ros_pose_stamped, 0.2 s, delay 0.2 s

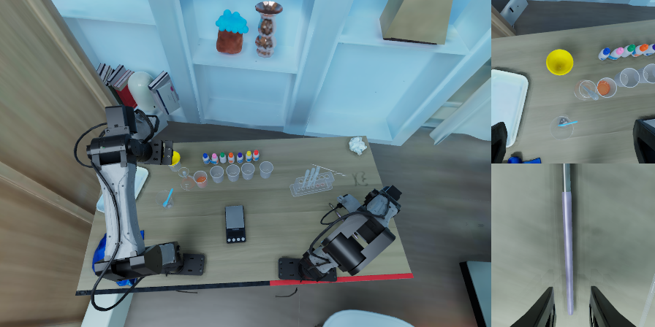R 156 -404 32, -1 0 -100, 56 -83 -1, 29. L 277 270 315, 49 -1 -87, -2 -100 0, 98. Camera -105 -13 987, 47 1 -88, 4 -100 1
right_pose: {position: {x: 0.1557, y: -0.4040, z: 0.0322}, orientation: {x: -0.957, y: -0.291, z: 0.004, w: 0.003}}
right_gripper: {position: 0.0289}
left_pose: {position: {x: 0.2766, y: 0.2704, z: 0.3149}, orientation: {x: 0.967, y: -0.007, z: 0.254, w: 0.004}}
left_gripper: {position: 0.0982}

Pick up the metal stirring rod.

right_pose: {position: {x: 0.1547, y: -0.4031, z: 0.0172}, orientation: {x: -0.957, y: -0.291, z: 0.002, w: 0.004}}
right_gripper: {position: 0.0279}
